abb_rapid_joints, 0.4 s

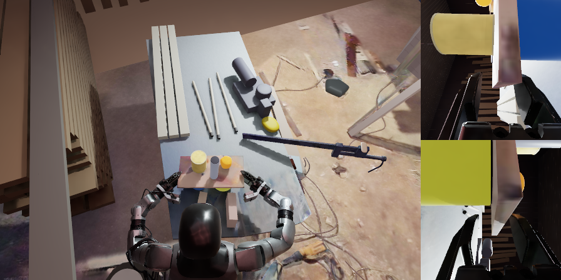R joints -39 -51 12 38 -57 -59 -25, 353 -162 117, 65 76 -1, 1 0 100, 35. L joints -24 40 4 9 47 -48 -7, 342 113 121, 71 -71 0, -1 0 -100, 35. Camera -88 -6 1096, 53 -1 -85, 1 -100 2
T_ROB_R: MoveAbsJ [-38.6,-51.1,12.1,37.7,-57.2,-59.0,-24.7], vmax, fine, tool0;
T_ROB_R: g_MoveTo 34.8;
T_ROB_L: MoveAbsJ [-24.0,40.2,3.8,8.6,47.1,-47.9,-7.0], vmax, fine, tool0;
T_ROB_L: g_MoveTo 35.0;

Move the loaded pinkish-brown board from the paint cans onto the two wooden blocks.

T_ROB_R: MoveAbsJ [-41.0,-49.5,12.7,38.0,-55.9,-57.5,-21.7], vmax, fine, tool0;
T_ROB_R: g_MoveTo 0.0;
T_ROB_L: MoveAbsJ [-26.9,38.5,2.0,9.9,48.6,-46.0,-7.5], vmax, fine, tool0;
T_ROB_L: g_MoveTo 0.0;
